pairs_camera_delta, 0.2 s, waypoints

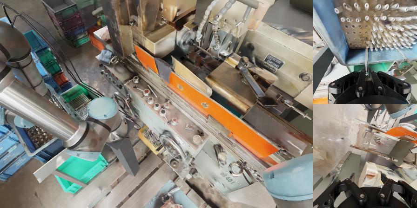R 784 18 504, 24 12 96, -87 -42 26, 88. L -557 46 1076, 43 -3 90, -67 -68 29, 11. Camera 1160, 0 -53 -85

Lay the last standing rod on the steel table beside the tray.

R: position x=+0 y=+0 z=+0 grip=+1 | L: position x=+0 y=-13 z=-20 rotation rx=-0.2 ry=-0.4 rz=+0.2 grip=-11
